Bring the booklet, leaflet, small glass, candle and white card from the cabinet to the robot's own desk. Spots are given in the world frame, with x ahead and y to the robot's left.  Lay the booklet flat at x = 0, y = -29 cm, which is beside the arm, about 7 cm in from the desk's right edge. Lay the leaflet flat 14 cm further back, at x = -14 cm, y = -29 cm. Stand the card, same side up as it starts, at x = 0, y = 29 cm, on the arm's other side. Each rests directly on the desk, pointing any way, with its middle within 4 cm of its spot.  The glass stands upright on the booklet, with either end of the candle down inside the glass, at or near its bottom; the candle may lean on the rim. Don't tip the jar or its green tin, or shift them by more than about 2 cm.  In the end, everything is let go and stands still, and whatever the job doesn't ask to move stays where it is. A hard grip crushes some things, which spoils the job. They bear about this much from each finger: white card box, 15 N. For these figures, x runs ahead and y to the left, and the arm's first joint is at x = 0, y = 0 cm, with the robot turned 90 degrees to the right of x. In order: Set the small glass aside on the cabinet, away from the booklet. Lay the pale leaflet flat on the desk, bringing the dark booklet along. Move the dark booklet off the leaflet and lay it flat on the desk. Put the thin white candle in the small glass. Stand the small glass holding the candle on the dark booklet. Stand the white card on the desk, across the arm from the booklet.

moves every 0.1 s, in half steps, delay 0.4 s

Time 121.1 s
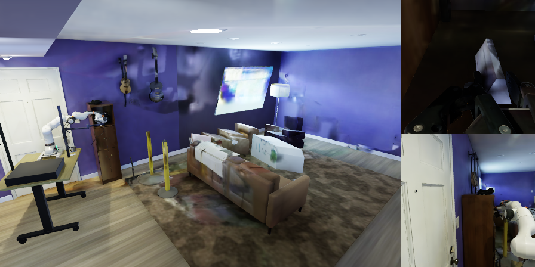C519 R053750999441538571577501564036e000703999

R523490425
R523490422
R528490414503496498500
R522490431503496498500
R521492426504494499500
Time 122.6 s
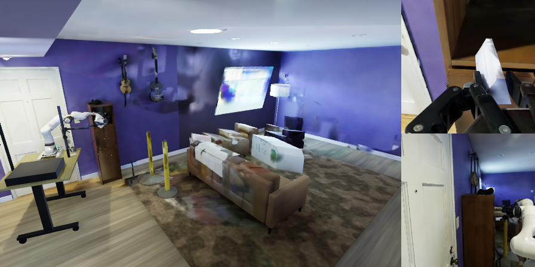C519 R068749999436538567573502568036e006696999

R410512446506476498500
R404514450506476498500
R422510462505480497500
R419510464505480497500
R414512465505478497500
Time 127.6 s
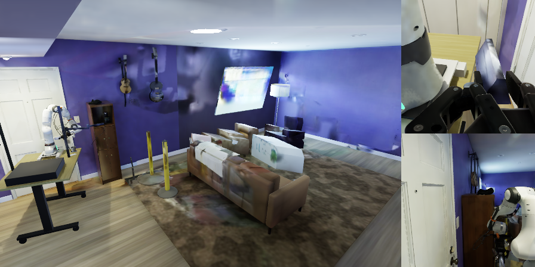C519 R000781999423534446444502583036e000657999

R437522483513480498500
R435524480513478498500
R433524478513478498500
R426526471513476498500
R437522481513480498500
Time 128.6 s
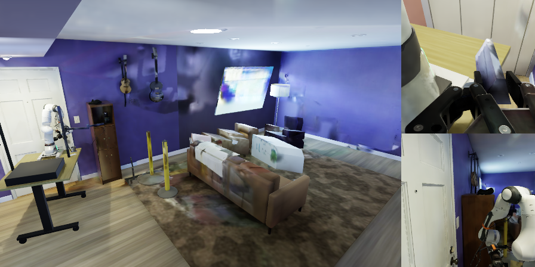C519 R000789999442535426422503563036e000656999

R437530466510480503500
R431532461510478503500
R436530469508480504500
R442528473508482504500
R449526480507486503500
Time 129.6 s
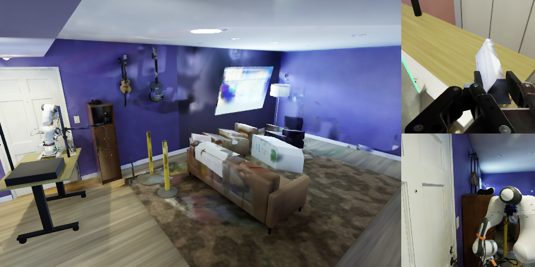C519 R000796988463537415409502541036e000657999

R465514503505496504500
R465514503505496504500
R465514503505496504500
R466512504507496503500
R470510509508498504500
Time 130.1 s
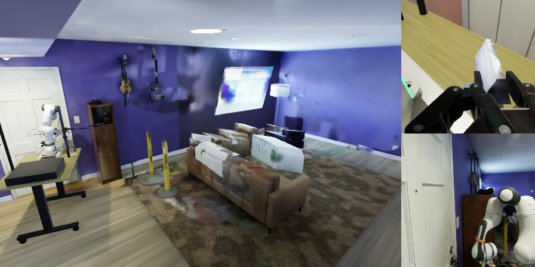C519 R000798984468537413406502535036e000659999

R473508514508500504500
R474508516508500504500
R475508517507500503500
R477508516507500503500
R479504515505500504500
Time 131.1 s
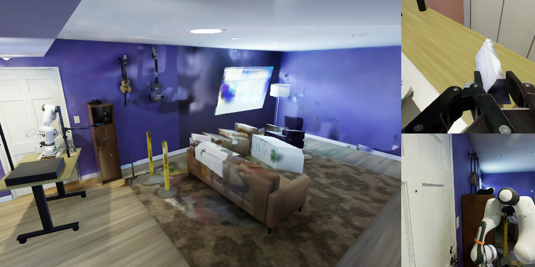C519 R000800982470539413406501533036e000660999

hold
hold
hold
R490512475500490500500
R479522449500482500500
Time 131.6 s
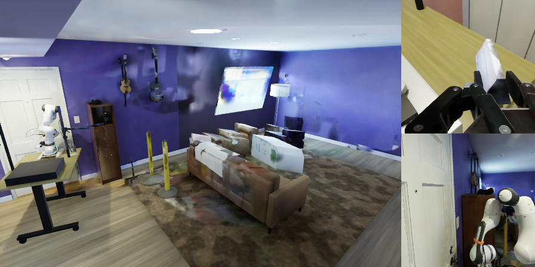C519 R000800983470539413406500533036e000660999

R467530425500472500500
R474524435500476500500
R472526432499476498500
R470528433498476497500
R464532425499474496500
R472524444499478496500
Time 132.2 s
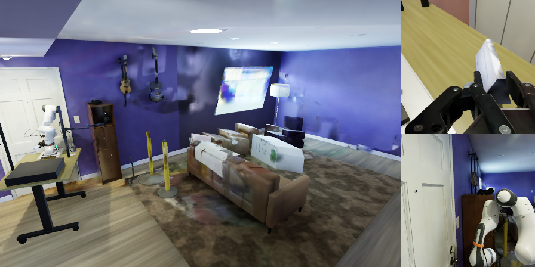C519 R000802978476540411403498525036e000663999

R470526440498476497500
R469528439498474497500
R466534431499472496500
R471528445499478496500
R473530448499480496500
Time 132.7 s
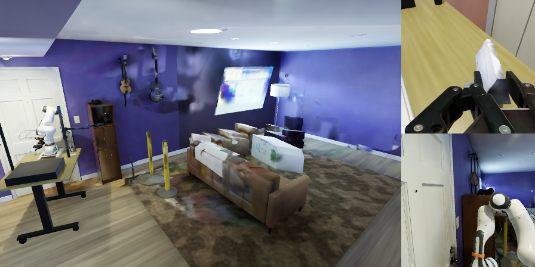C519 R000807966488540409401498512036e000669999

R477530457499482496500
R483528468499484496500
R488532476499488496500
R492536486499492496500
R496536491500494497500
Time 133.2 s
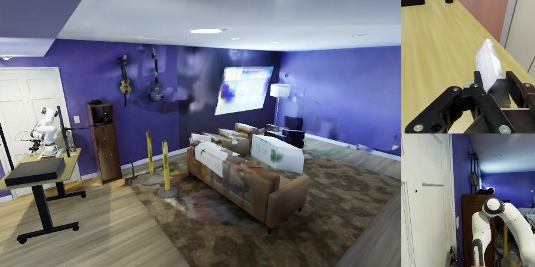C519 R000812953503539408400498496036e000678999

R499528496e475528510
R502526499
R504524502
R504526502
R504526502
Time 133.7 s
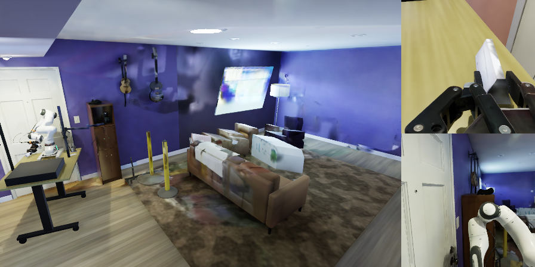C519 R000817949508539408401498490036e000685999

R506526501
R507522503
R507516503
R507510503
R505508504
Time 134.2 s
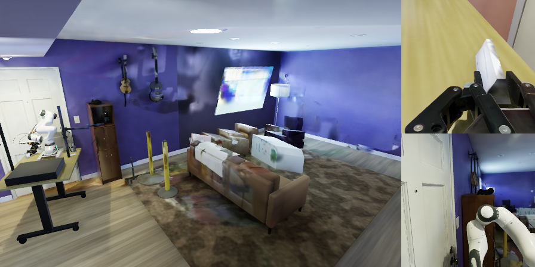C519 R000820948509539408400500490036e000689999

R508506504
R505506504
R504504502
hold
hold
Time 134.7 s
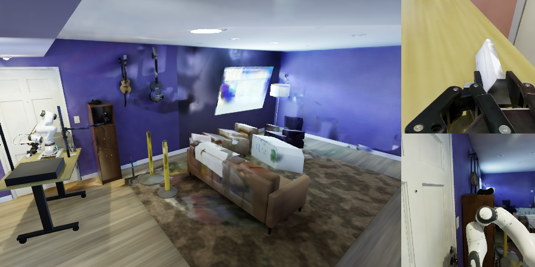C519 R000822948509539408401499490036e000691999

hold
hold
R502500499499500498531
R502500499499500498531
R500498500499500498527
R500498500499500498517
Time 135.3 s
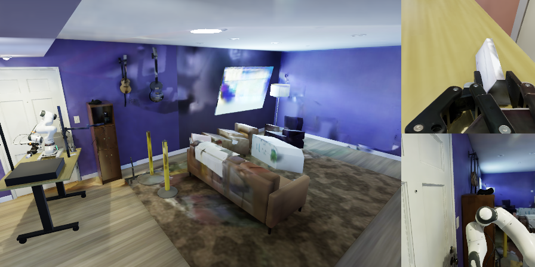C519 R000823949510539409401499489036e000691999

R500496500499500498507
hold
hold
hold
hold
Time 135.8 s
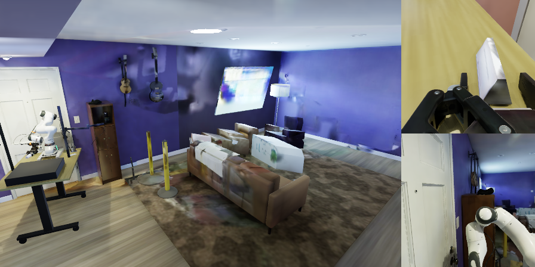C519 R000823949510539409401499489066e000691999

hold
hold
hold
R499466506
R498432511
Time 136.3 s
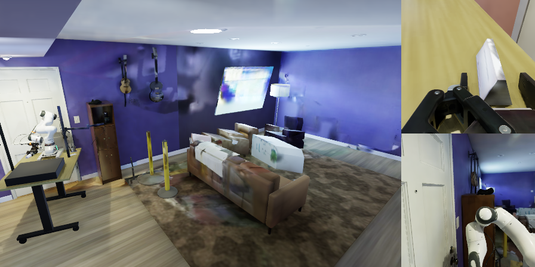C519 R000823948510539408401500489066e000691999

R495412538
R497402566
R505428560507502500500
R513456542507504500500
R514478517507502500500
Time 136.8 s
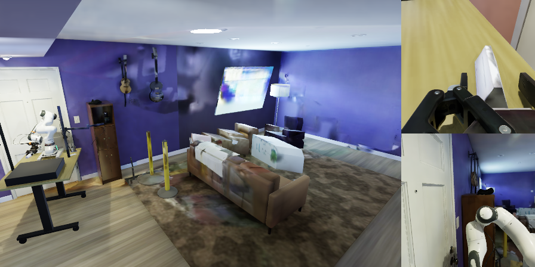C519 R000819948511537408401500488066e000689999

R512488499
R508490494
R505492497
R503494500
R501496504
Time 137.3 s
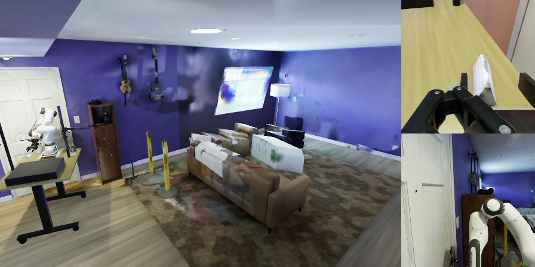C519 R000809957512538408401500487066e000678999

R499498506
hold
hold
R497504500
R498504497
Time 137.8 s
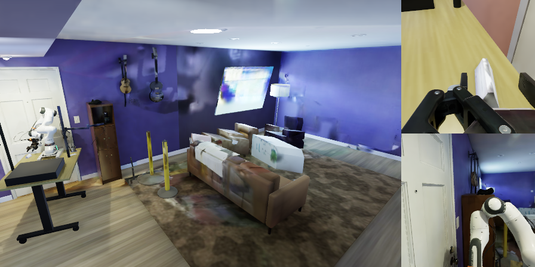C519 R000808956511538408401501488066e000676999

R498504497
R498502497
hold
hold
hold
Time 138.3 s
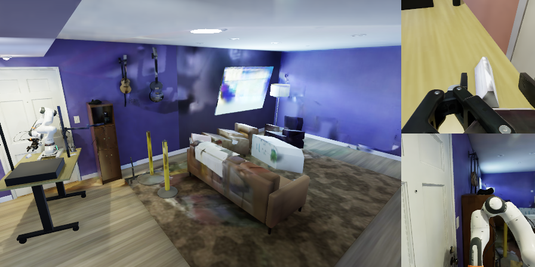C519 R000808956511540409401500488066e000675999

hold
hold
hold
hold
hold
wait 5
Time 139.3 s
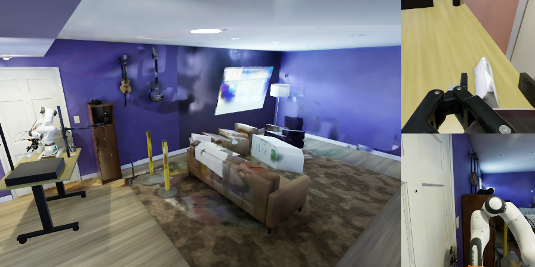C519 R000808956511539409401500488066e000676999

hold
hold
hold
hold
hold
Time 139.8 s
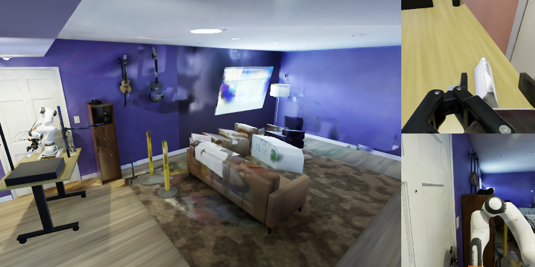C519 R000808956511539409401500488066e000676999

hold
hold
hold
hold
hold
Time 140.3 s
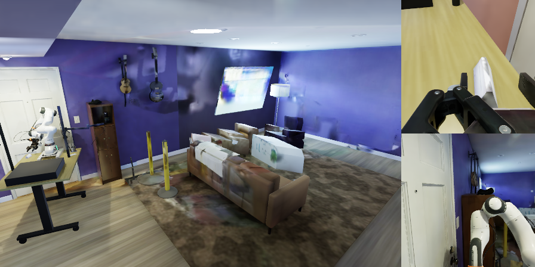C519 R000808956511539409401499488066e000676999

done
